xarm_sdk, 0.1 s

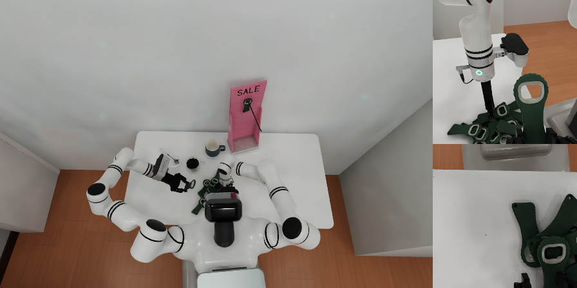R 307 -22 46, -2 1 -100, 3 100 1, 41. L 272 172 233, -19 -72 -66, -97 25 0, 34. Camera -107 21 1411, 46 0 -89, -3 -100 -1
right.set_servo_cartesian([307.3, -21.8, 46.5, 179.4, -1.1, 178.5])
right.set_gripper_position(562)
left.set_servo_cartesian([272.2, 172.3, 232.7, -179.8, -48.3, -104.9])
left.set_gripper_position(465)

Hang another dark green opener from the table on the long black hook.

right.set_servo_cartesian([306.1, -21.5, 41.5, 179.5, -1.2, 178.6])
right.set_gripper_position(561)
left.set_servo_cartesian([271.9, 172.3, 232.7, -180.0, -48.4, -104.7])
left.set_gripper_position(0)
